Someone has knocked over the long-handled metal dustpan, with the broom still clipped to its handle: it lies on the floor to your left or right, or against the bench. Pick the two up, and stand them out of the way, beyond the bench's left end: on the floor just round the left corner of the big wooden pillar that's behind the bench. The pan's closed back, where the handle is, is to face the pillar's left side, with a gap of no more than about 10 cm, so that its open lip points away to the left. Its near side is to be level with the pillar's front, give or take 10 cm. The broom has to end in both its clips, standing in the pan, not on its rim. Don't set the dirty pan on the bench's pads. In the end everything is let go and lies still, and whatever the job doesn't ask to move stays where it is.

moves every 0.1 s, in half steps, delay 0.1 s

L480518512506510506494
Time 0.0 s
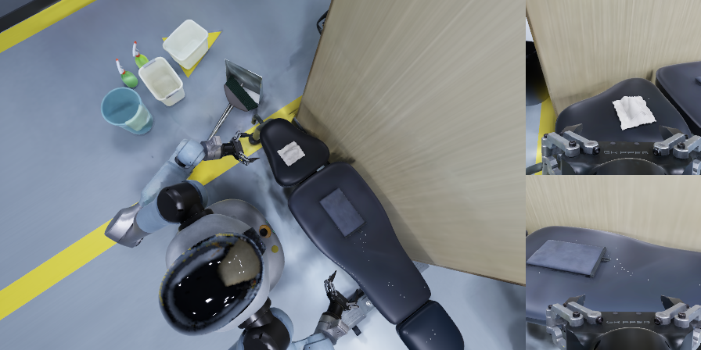C579 R590767193552559562576502435104e464726119 L500762327580555525530500405103e383729240

L458538523510520510494
L448546529510518512495e454456552
L447548531509518514493e458456553
L445550530510522515494
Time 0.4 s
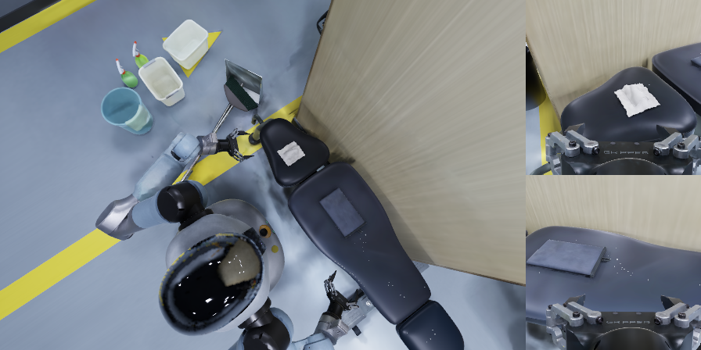C579 R590767193552559562576502435104e464726119 L493769331579559518517508402097e378725246

L450546530511518513495
L448546529511518513492
L446548528511522513494
L448544529510518512500
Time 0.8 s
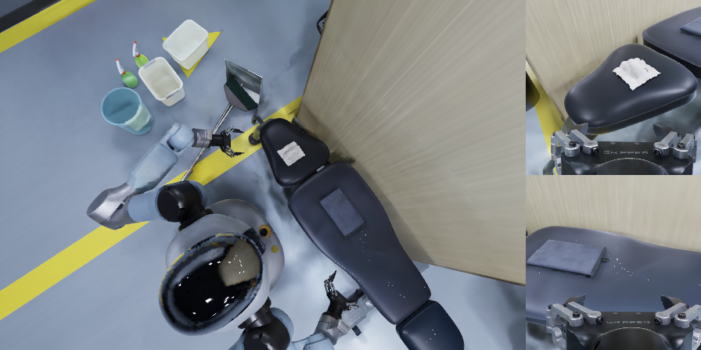C579 R590767193552559562576502435104e464726119 L483777337576564512500518402087e374720255

L448544529509518514493
L448546529510522515493
L450542530510520512495
L448544524510518512492
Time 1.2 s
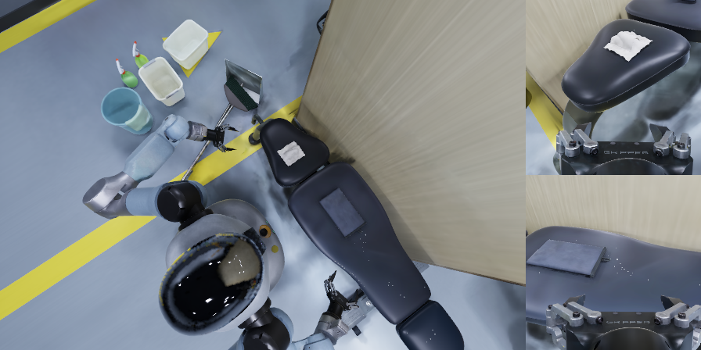C579 R590767193552559562576502435104e464726119 L474785342572569505483525405081e372716264

L443550522511520513494
L449546516510520512495
L445546509510518512500
L441546505510520512500
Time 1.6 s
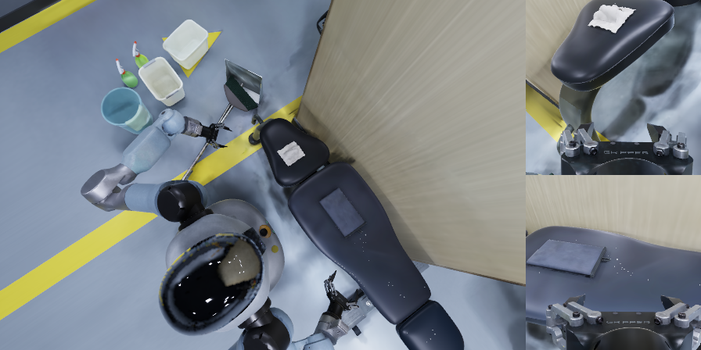C579 R590767193552559562576502435104e464726119 L463795346566575501465532412074e371713270

L444544502508520511500
L445544498510520512500
L439546490510520512500
L437546487510518512500
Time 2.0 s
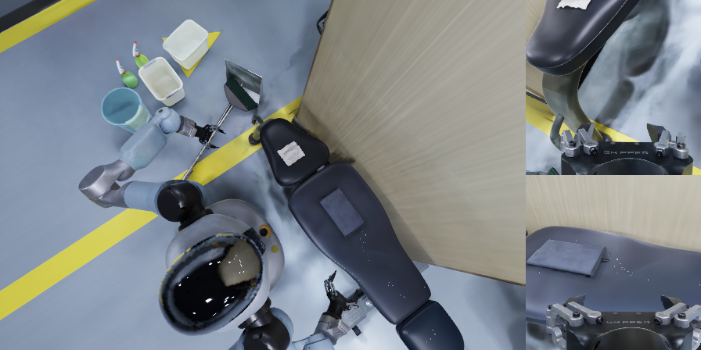C579 R590767193552559562576502435104e464726119 L451804345560580497450535421074e370711271

L439544488510518512500
L439542483510520512500
L438544480510520512500
L462528486505510507500
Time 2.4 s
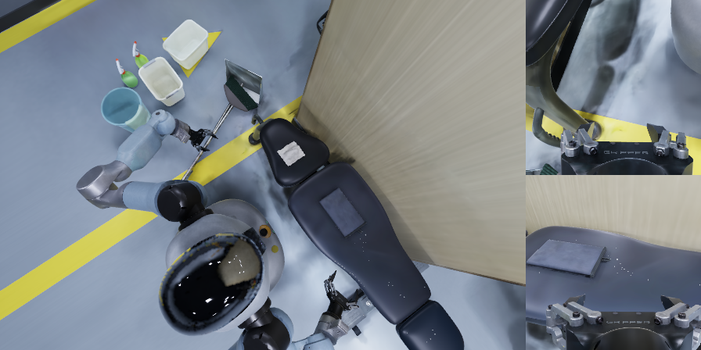C579 R590767193552559562576502435104e464726119 L440812342553585496437536431074e369709271

L462528486505510507500e493480505
L450536487509518509500e491474509
L434546478508520511500
L460528485503512506500
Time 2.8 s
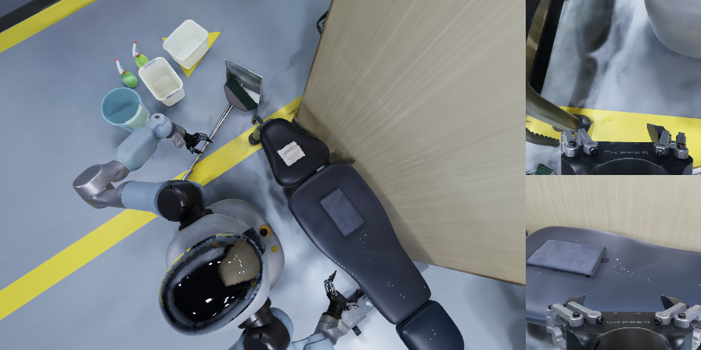C579 R590767193552559562576502435104e464726119 L432818340547588496428536441074e368706271

L462526486505510507500e492474511
L450534487510518510500e489466517
L433546473509520514500
L458528482503512506500
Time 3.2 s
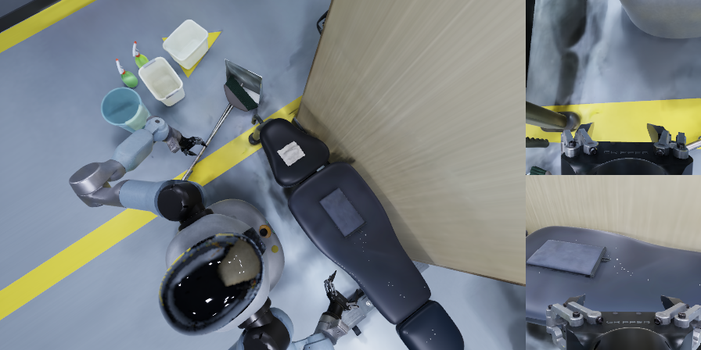C579 R590767193552559562576502435104e464726119 L421825337541591496419534453074e367702273

L464526487504512505500e495470522
L451534490509518509500e493462530
L432546475509520514500
L456530481504510509500
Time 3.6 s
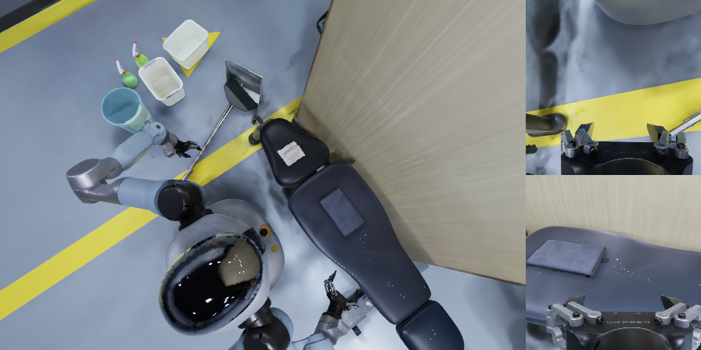C579 R590767193552559562576502435104e464726119 L412832335535594497412532465074e366698276

L463528485505510507500e498470529
L455536487509518509500e499462545
L435544470507522513500
L437548469509522514500
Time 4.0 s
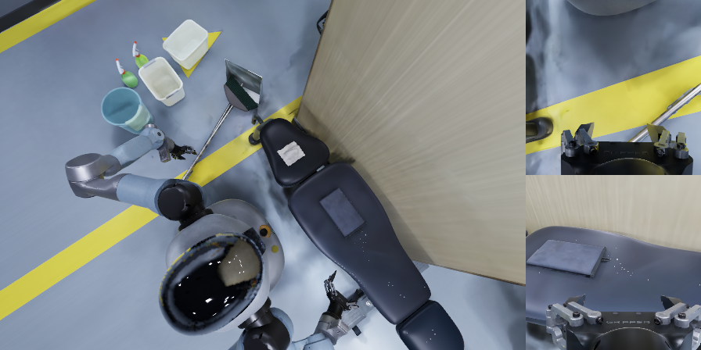C579 R590767193552559562576502435104e464726119 L404838333530595499407529476074e366695280

L444548472511522513500e503486529
L460540477510518510500e504484534
L458544468509522514500
L459552462510526515500
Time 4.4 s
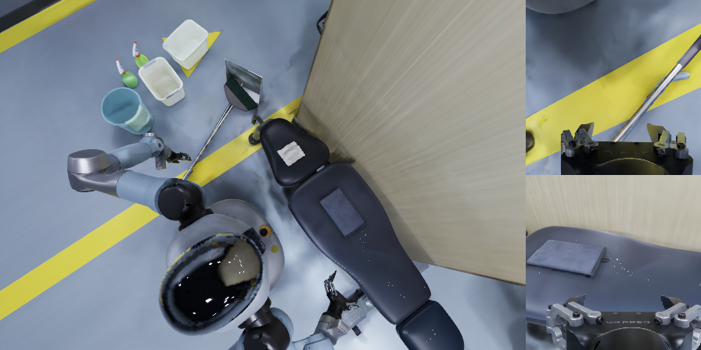C579 R590767193552559562576502435104e464726119 L395847329521598504402521494074e367694283

L474540472509518509500
L478542473509518509500
L475552471514526512500
L482540470509518509500
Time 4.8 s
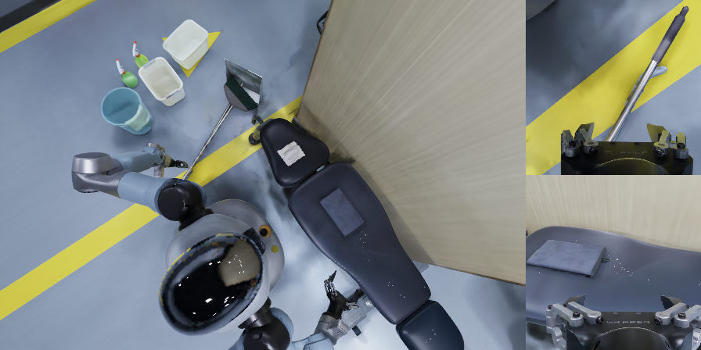C579 R590767193552559562576502435104e464726119 L388857322513599510402512514074e368699282

L481540467509516509500
L476550473514524512500
L481542467507518508500
L480538473506516510500
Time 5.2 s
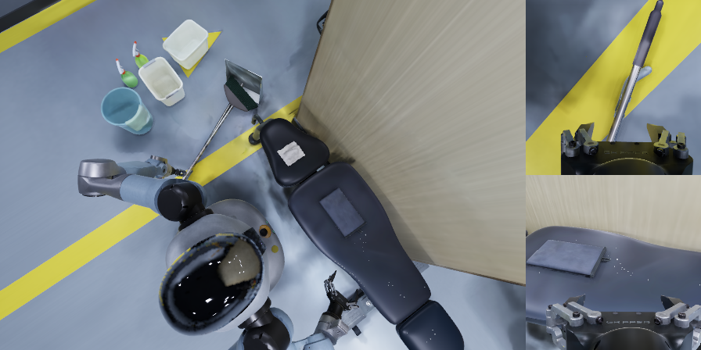C579 R590767193552559562576502435104e464726119 L384865317507599515404503528074e369705279

L480540482512520511500
L482542470509518509500
L488524480504510505500
L491518491504508505500
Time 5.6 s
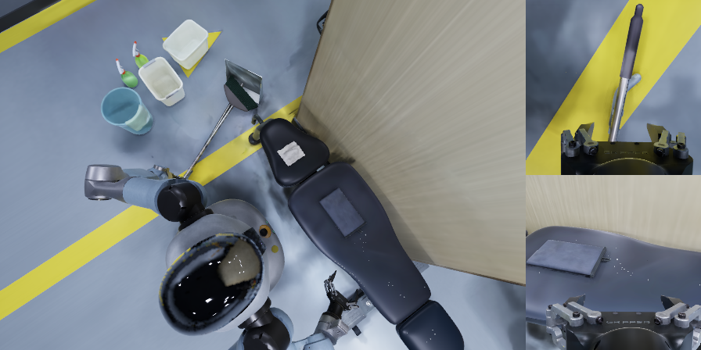C579 R590767193552559562576502435104e464726119 L381871313504598521408496538074e370710276

L491520491506510506500
L492522485504508505500
L490518488504506505500
L492514494503506504500
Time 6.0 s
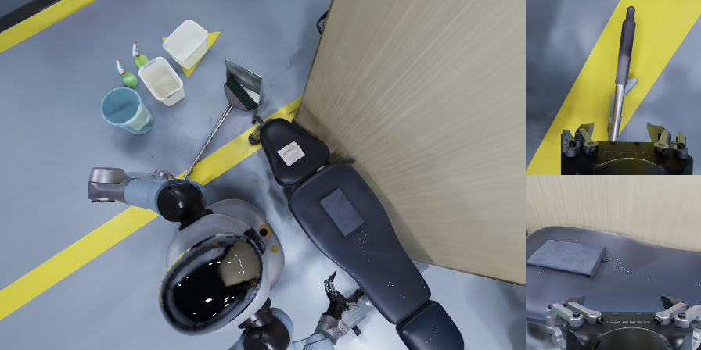C579 R590767193552559562576502435104e464726119 L379874311502597524410491543074e371712275

L495512493503506504500
L496510495504504502500
L498512492502504501500
L495512493501506503500
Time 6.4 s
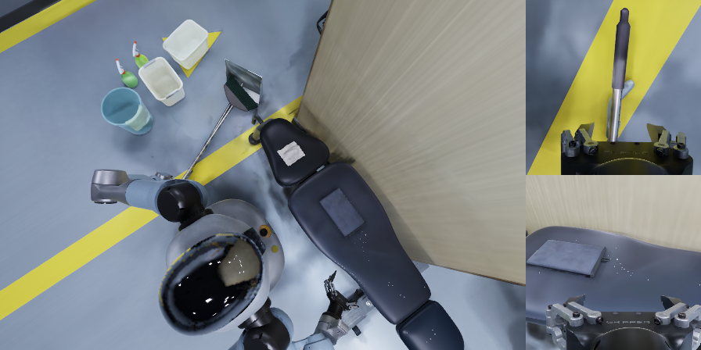C579 R590767193552559562576502435104e464726119 L378876310501597525412489546074e372714274

L497508496
L499504497
hold
hold
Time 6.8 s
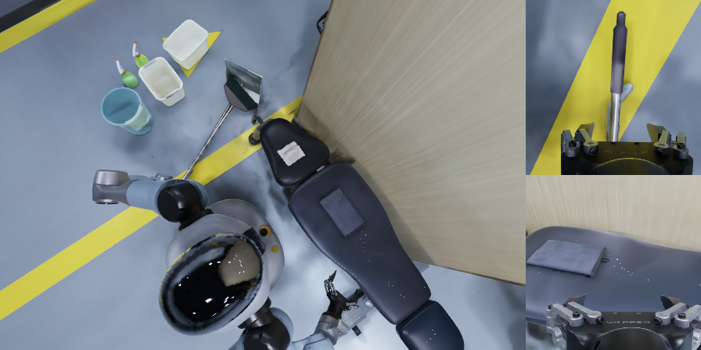C579 R590767193552559562576502435104e464726119 L377878309501597525413488548074e373717275

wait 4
L512520520496498503500
L522540539493498505500
L531538548494498503500
L526538548491498504500
L523544546487498507500
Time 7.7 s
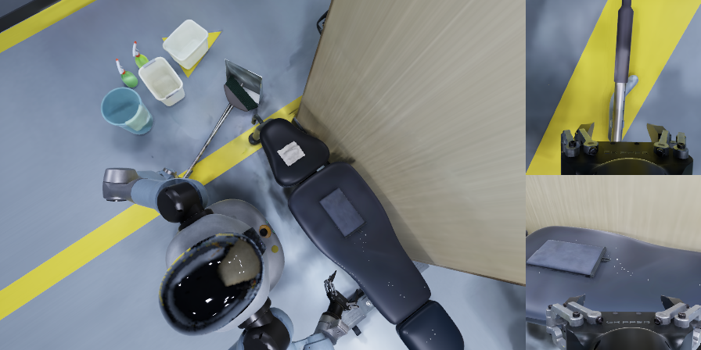C579 R590767193552559562576502435104e464726119 L381885315497598519413488547074e379724279

L526540548493498505500
L520542543495500504500
L509544525494500503500
L509540525495498502500
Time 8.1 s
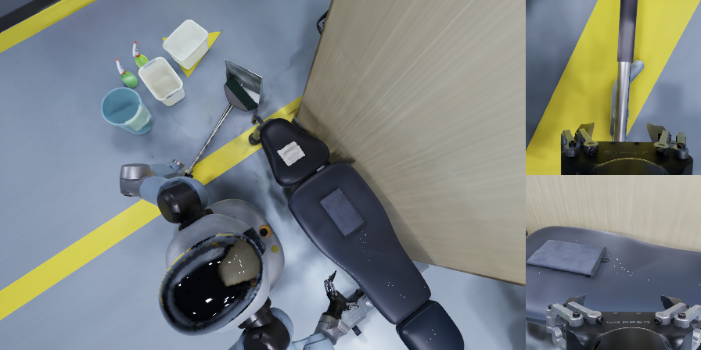C579 R590767193552559562576502435104e464726119 L386895324494599513413488548074e388734284

L504532522
L501518512
L496516503
L495518502
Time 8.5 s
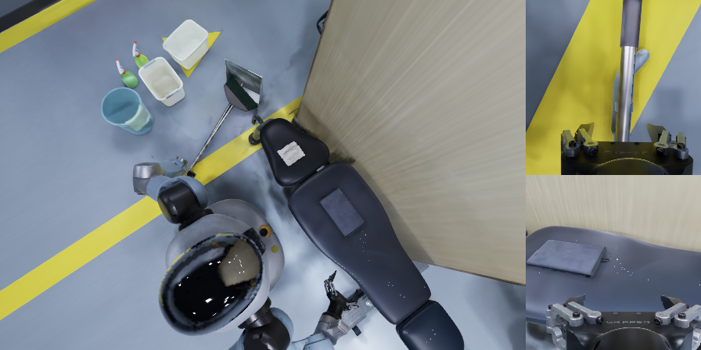C579 R590767193552559562576502435104e464726119 L387899326493599512413488547074e395740286

L499520502
L498516504
L496512503
L497512501
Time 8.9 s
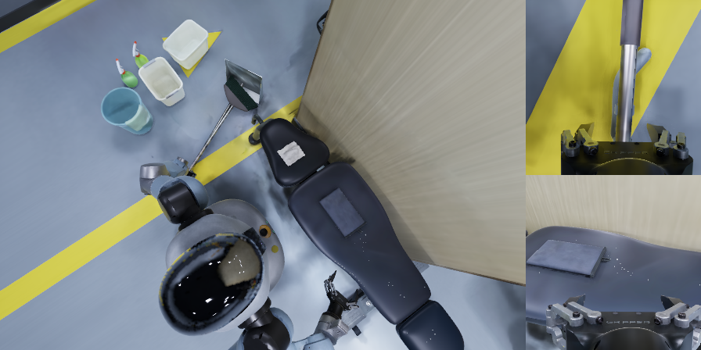C579 R590767193552559562576502435104e464726119 L386903327493599512413488547074e399743286

L497510501
L499510502
L499510502
L499506502
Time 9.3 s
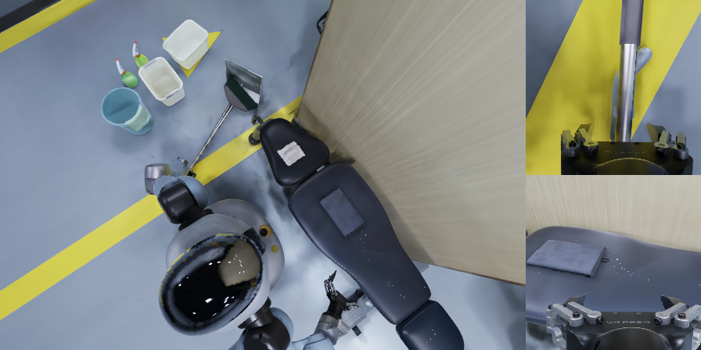C579 R590767193552559562576502435104e464726119 L386904327493599512413488547074e402745286

hold
hold
hold
hold
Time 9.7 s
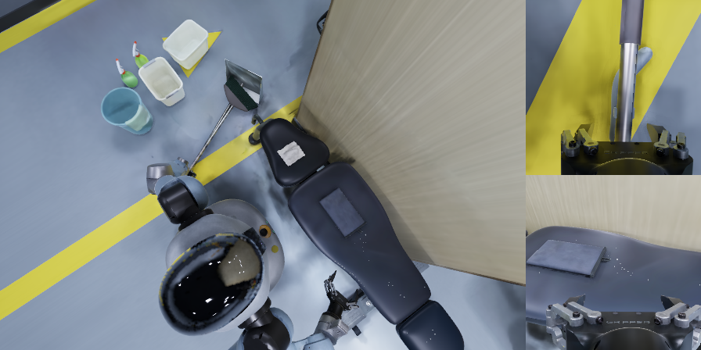C579 R590767193552559562576502435104e464726119 L386905327493599512413488547074e403746286

L500500500499500502460
L500500500499500502460
L502500501500500500460
L502500501500500500460
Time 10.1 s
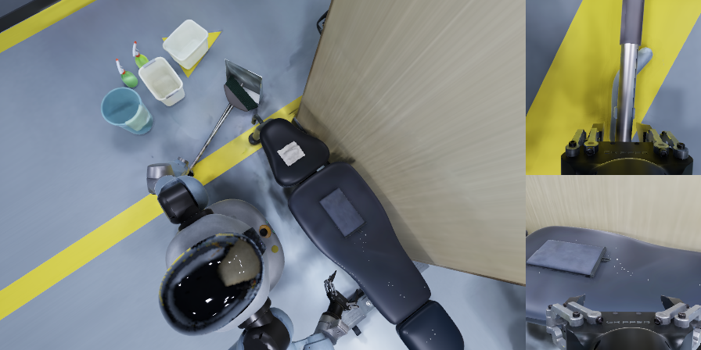C579 R590767193552559562576502435104e464726119 L386905327493599512413488547032e403746287

L500500500500500500466
L500500500500500500471
L500500500500500500471
L499500502500500500472
L499500502
L500500500
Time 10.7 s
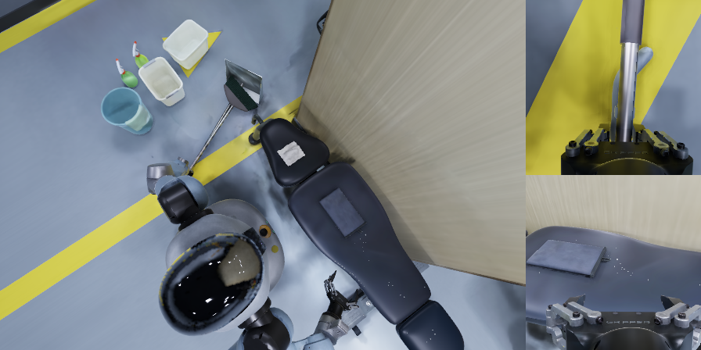C579 R590767193552559562576502435104e464726119 L386905327493599512413488547029e403745287

hold
L499500502
L490490502497504501490
L483482502493506501490
L458472502493508501490
L436468500496506500490
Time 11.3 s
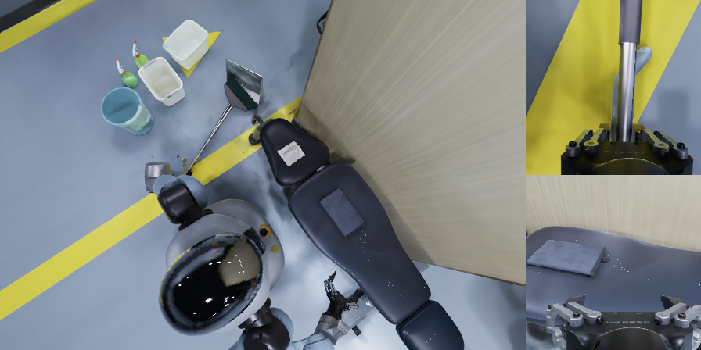C579 R590767193552559562576502435104e464726119 L385902328494599509414491550028e400743288

L432474495496504503490
L414456490489506503490
L400436492486510501490
L381418489486512506490
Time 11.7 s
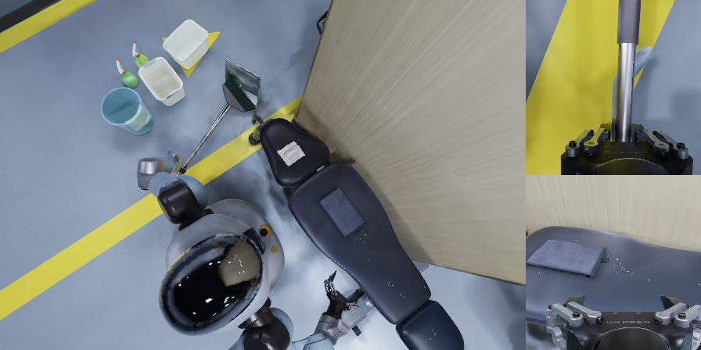C579 R590767193552559562576502435104e464726119 L370891329496600503417495556026e392734292

L390416477485510508490
L407412466484508509490
L419408461486506509490
L429404451486504509490
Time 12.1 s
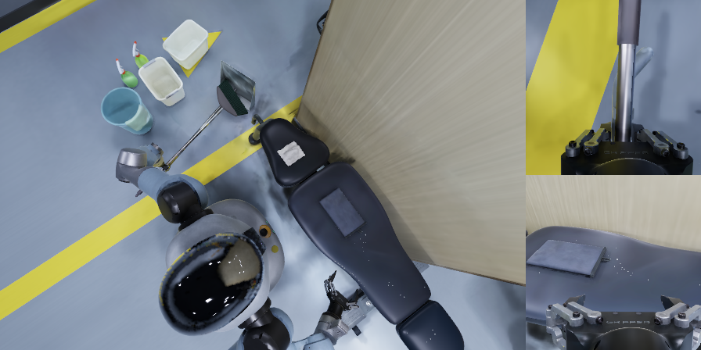C579 R590767193552559562576502435104e464726119 L353873326491599495421496561026e381716296

L435402443486504509490
L451402431489502508490
L462402418489498508490
L490416400488492505490e489394533
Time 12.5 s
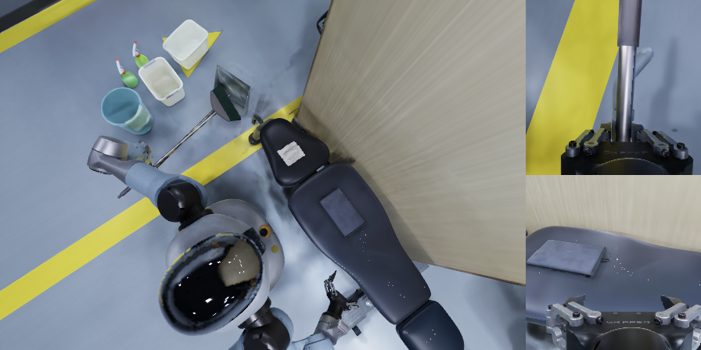C579 R590767193552559562576502435104e464726119 L346856317487599490421495561026e375698300

L511428390489490503490e499406531
L525448398491490504490
L529460409492490502490
L533466422493490501490
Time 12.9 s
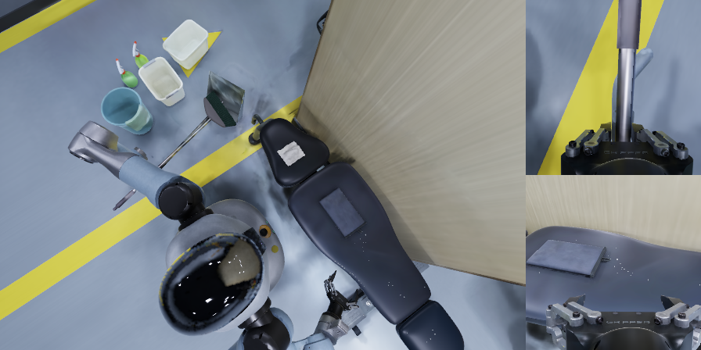C579 R590767193552559562576502435104e464726119 L351845299486598485416496554026e374682304

L519476447495494502490
L522480446495492502490
L531476442496490503490
L537472431495488502490
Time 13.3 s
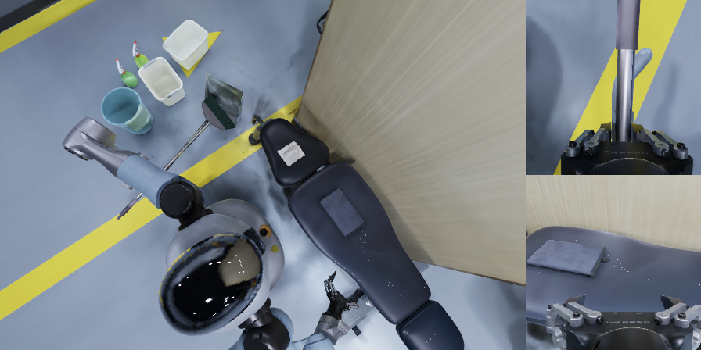C579 R590767193552559562576502435104e464726119 L358841290486598483413496549026e374677305

L524478447496492500490
L526478451496492500490
L536476445496490503490
L547472434495488502490
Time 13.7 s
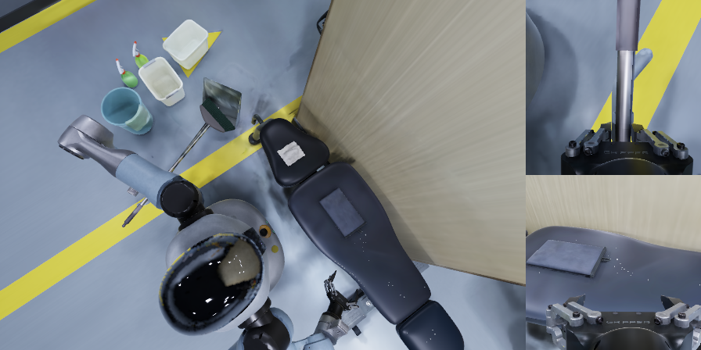C579 R590767193552559562576502435104e464726119 L364838283486597482411496545026e374674304

L529480450496490500490
L531478455496490500490
L542474452496490503490e502484501
L554470442495488502490
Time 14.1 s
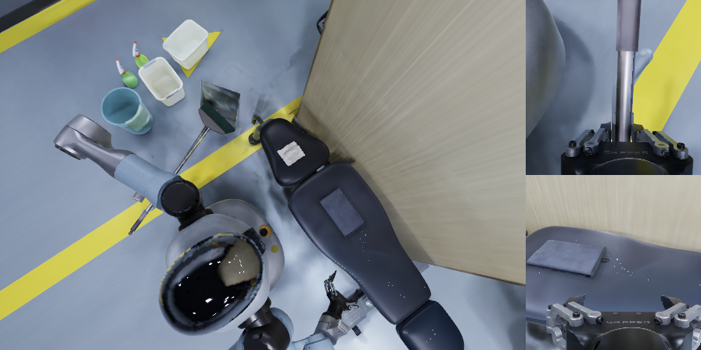C579 R590767193552559562576502435104e464726119 L372834275487597480408496538026e373671304

L535478455496492500490
L536478463496492500490
L546472461495488502490
L556468455495488502490
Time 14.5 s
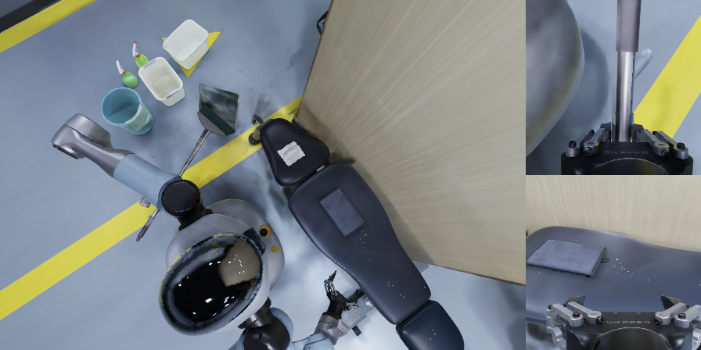C579 R590767193552559562576502435104e464726119 L381829269488597477406496532026e373669303

L538474463496492500490e487488473
L555460466494488499490e486478467
L578442465490482502490
L560458473493488501490
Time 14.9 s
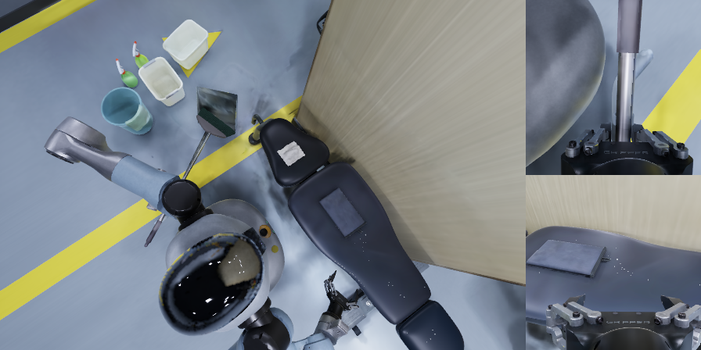C579 R590767193552559562576502435104e464726119 L393822264489596473403496524026e371667299

L522484485e492492485
L498496492e494496486
L499498493
L499498493
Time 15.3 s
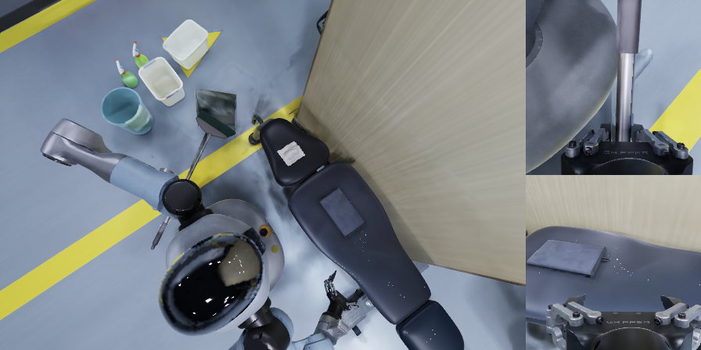C579 R590767193552559562576502435104e464726119 L396820263490595472403496523026e371665297

L499498493
L498498495
L498498495
L498498495
L497498496
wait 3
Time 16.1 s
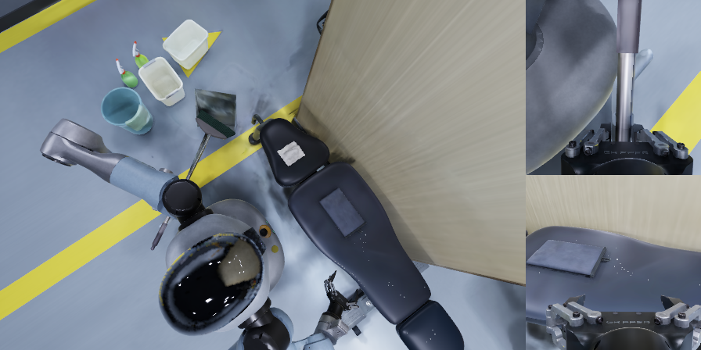C579 R590767193552559562576502435104e464726119 L396820262490595471403496523026e371665297

hold
L533466502496494500490
L563434504489488499490
L579416517487488500490e485460447
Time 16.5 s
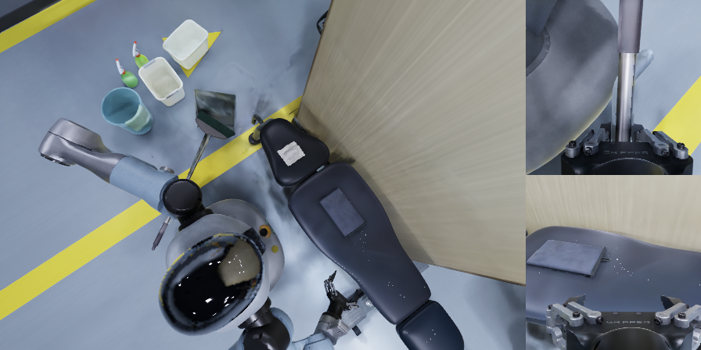C579 R590767193552559562576502435104e464726119 L403811261491593465401496517026e370661294

L575414533487490500490e480474435
L577416550488490498490
L573418562488490498490
L569420566488490501490e495506488
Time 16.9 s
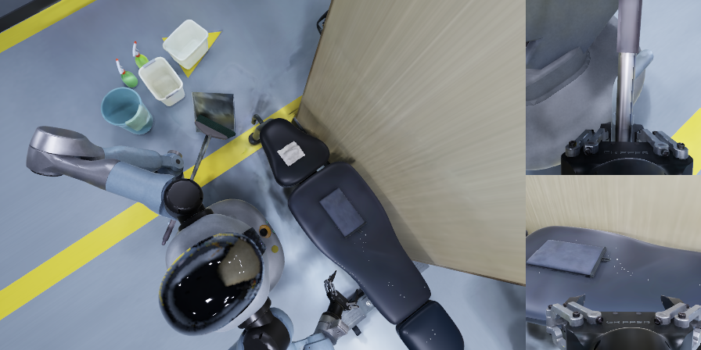C579 R590767193552559562576502435104e464726119 L417793268494587452400497508026e369657289

L565422569488492501490e494520494
L577428568490488497490
L580434570490486497490
L582442567491484500490e509534539
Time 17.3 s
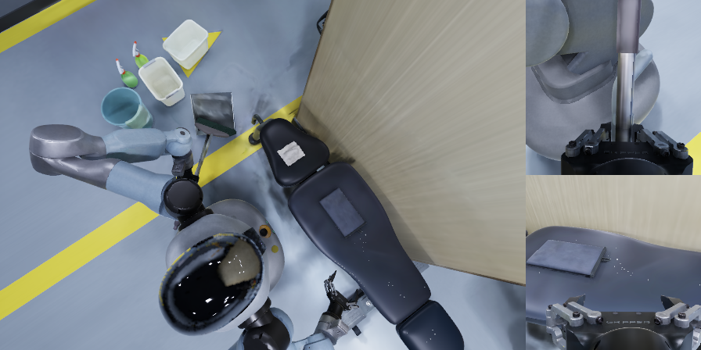C579 R590767193552559562576502435104e464726119 L430778277499582442400498499026e370659291

L586446564491480500490e504550534
L582458555495480497490
L570470547496484498490
L566474542498484499490e506540526
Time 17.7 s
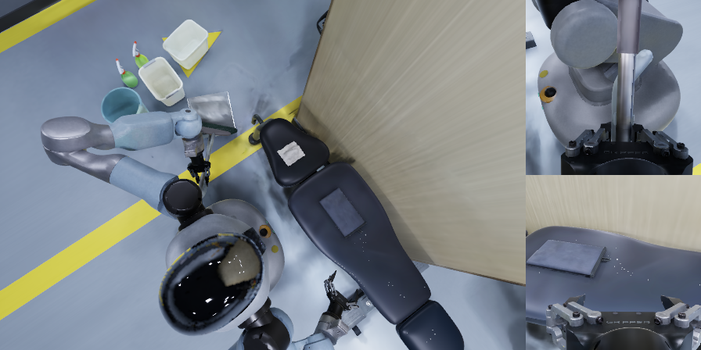C579 R590767193552559562576502435104e464726119 L445769285507577436401497486026e371665298

L544484533500490500490e501538512
L546484533499488497490
L559480538496484498490
L568476543496482498490
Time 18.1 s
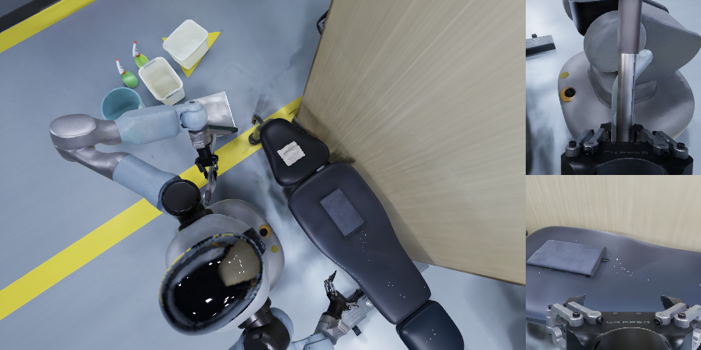C579 R590767193552559562576502435104e464726119 L456764290514574434403497477026e373669303

L544484533501488498490
L543484534501486498490
L556480544496482498490
L565476548495480497490
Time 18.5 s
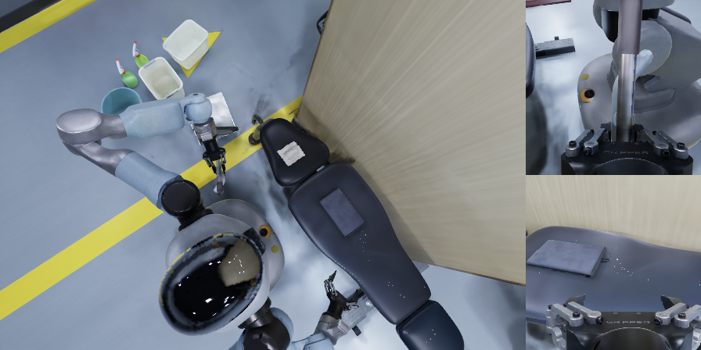C579 R590767193552559562576502435104e464726119 L467759297522571433406497465026e376671308

L545484535499486497490
L543484539499486497490
L551478548497480496490
L560474557497478496490
